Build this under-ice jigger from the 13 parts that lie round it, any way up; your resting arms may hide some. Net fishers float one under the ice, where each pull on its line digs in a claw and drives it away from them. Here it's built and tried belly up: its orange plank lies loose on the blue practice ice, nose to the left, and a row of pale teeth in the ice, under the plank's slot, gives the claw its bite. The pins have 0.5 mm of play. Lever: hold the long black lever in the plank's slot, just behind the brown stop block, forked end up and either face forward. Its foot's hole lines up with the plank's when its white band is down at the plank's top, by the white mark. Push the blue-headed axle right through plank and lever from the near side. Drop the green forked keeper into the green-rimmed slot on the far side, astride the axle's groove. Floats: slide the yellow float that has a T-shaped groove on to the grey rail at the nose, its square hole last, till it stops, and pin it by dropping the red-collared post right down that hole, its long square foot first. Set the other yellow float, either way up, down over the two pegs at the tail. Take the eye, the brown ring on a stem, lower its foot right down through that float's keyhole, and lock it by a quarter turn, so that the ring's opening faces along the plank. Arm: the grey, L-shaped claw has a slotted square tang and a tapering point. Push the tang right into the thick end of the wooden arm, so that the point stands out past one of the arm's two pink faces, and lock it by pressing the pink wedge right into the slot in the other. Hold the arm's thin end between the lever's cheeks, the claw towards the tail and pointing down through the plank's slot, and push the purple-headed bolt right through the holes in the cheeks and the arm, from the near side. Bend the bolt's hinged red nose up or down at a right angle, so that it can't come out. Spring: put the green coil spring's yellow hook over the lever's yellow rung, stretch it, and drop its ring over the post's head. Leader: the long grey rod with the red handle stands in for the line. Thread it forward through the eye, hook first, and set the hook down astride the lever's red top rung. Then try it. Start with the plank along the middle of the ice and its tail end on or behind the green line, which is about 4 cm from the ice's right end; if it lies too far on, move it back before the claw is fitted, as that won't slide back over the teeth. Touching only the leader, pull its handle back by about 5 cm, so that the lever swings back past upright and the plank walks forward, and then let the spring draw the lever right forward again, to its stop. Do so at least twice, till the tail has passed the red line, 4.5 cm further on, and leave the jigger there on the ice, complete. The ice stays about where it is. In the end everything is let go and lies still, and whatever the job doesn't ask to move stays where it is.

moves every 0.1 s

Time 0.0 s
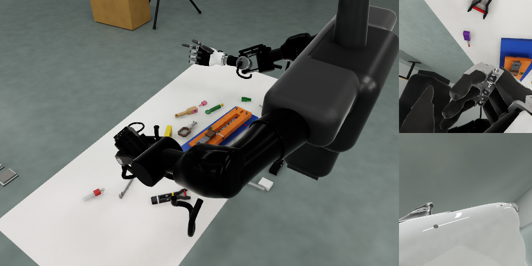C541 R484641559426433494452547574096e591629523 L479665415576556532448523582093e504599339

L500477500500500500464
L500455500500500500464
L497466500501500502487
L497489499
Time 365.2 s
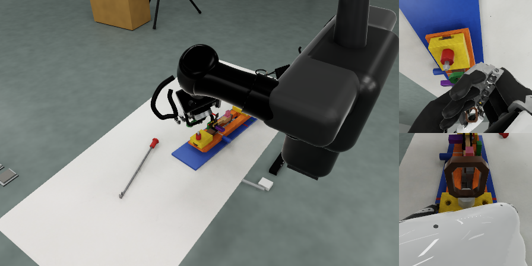C541 R543698520444553436424500565074e629616537 L496680476547580537440498580016e494584401

L521509486501500495490e499502499
L508503495e499501499
hold
hold
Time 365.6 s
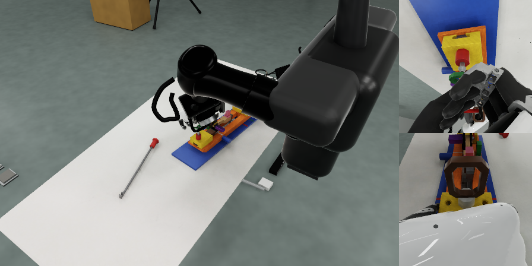C541 R543698520444553436424500565074e629616537 L500682473550578537440500580016e494584400

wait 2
L500501501501500501490
L501502502502500501490
L503503502502500501490
L504503502
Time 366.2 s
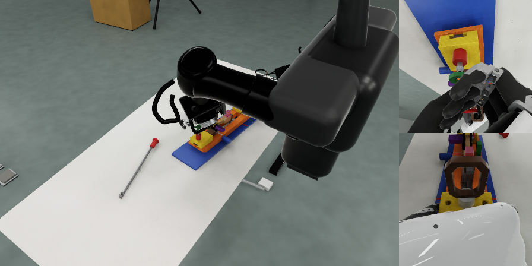C541 R543698520444553436424500565074e629616537 L500682474549578540440497580016e494586400

L504503501501501501490e497508496
L504502502e496509494
L502503500
L502502502
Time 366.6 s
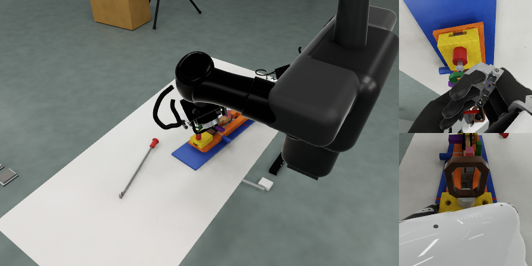C541 R543698520444553436424500565074e629616537 L501683475549578540440496580016e493588399

L503501503
L504501503
L504501504e498507496
L504500504e497508495
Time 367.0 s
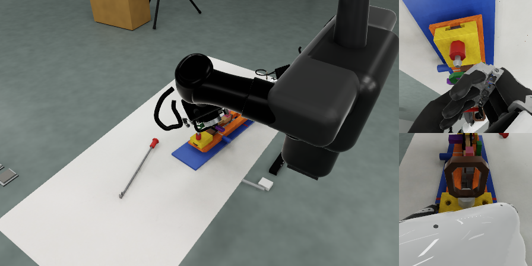C541 R543698520444553436424500565074e629616537 L503683477549578540441496581016e493589400

L501503500
L502501502
L502501503
L503501504
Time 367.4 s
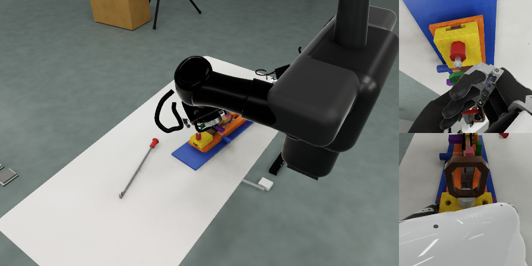C541 R543698520444553436424500565074e629616537 L503684477549578540441496580016e492590399

L504501504
L503500503e498506497
L501500502e498506495
L498502498
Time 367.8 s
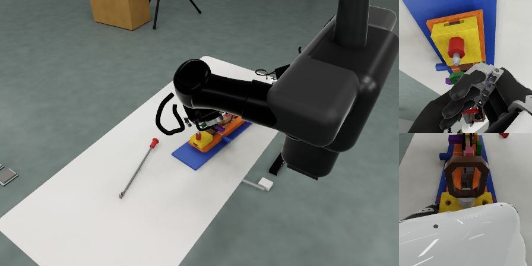C541 R543698520444553436424500565074e629616537 L504684478549578540441496580016e492592399

hold
hold
hold
L500501500500500502490
L501503500498500503490
